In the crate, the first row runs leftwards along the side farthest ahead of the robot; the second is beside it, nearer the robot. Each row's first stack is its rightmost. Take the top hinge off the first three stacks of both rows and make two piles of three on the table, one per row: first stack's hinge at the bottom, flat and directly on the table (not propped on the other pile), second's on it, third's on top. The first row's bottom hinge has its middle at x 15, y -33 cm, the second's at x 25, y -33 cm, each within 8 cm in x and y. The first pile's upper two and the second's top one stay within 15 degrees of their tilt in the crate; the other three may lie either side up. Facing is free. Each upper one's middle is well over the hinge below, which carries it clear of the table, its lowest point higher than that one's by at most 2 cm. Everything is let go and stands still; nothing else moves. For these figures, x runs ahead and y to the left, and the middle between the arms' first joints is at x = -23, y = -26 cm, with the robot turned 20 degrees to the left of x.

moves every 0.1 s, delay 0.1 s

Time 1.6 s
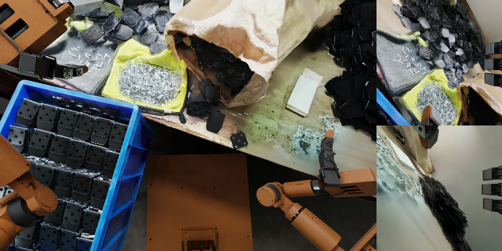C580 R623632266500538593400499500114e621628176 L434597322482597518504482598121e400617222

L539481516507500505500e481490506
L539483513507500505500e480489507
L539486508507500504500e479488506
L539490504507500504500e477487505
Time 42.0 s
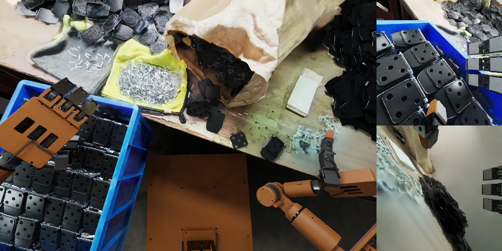C580 R623632266500538593400499500114e621628176 L409636275455589508489485598078e334545189

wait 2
L501500501
L502499503
L502499503
L502500503
L501497501
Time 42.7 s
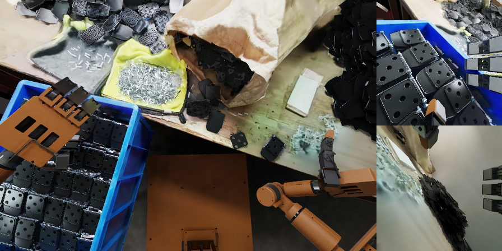C580 R623632266500538593400499500114e621628176 L410636275454589508489485598078e334545189

L501494500
L499495499
L498497498
L497499496500500500507
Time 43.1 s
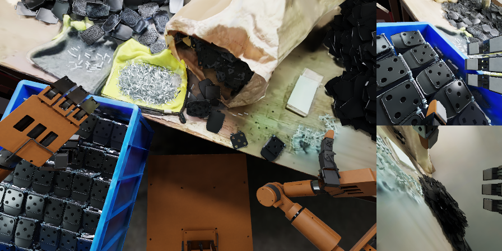C580 R623632266500538593400499500114e621628176 L409635275454588507488486598078e334544188

L497499494500500500507
L498499496
hold
hold
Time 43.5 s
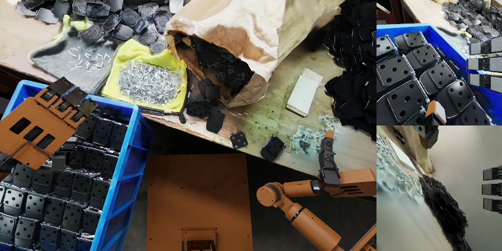C580 R623632266500538593400499500114e621628176 L408635274454588508488485598084e334543187

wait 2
L500502501
L500504502
L501505503
L501504502
L500504501500500500495
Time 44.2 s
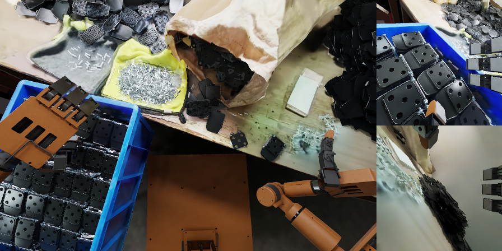C580 R623632266500538593400499500114e621628176 L409635275454588509489484598084e334544188

L499504500500500500495
L500502500
hold
hold
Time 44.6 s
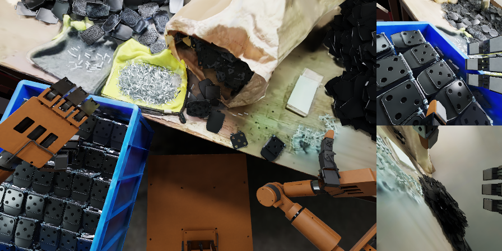C580 R623632266500538593400499500114e621628176 L409636275454588509489484598079e334545189

hold
L500499500504500499508
L500497501508500498508
L501497501508499498500
L502497501507497498500
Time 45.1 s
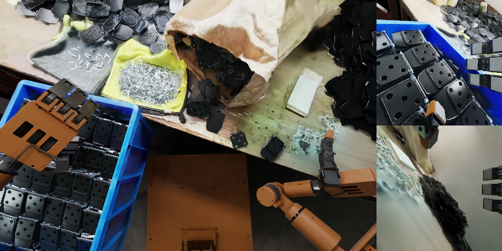C580 R623632266500538593400499500114e621628176 L409636275455588515488477597087e334546190

L503498502503498499500
L503500502
L502497501
L501493501
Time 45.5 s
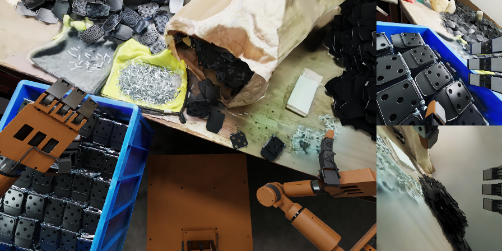C580 R623632266500538593400499500114e621628176 L409635276455588517486474596086e334547191

L499494499
L498496498
L498499496
L498501495
